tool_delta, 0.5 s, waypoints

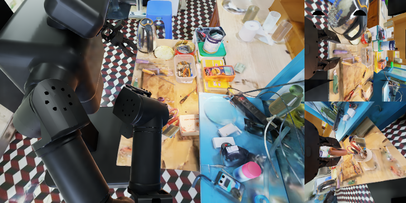R 37 647 381, 46 78 42, -80 15 58, 37. L -114 815 885, 70 71 -6, -9 0 -100, 62. Camera 929, 0 85 52, 100 0 0

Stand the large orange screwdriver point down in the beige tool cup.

R514507524500500499476 L499501500500500499501
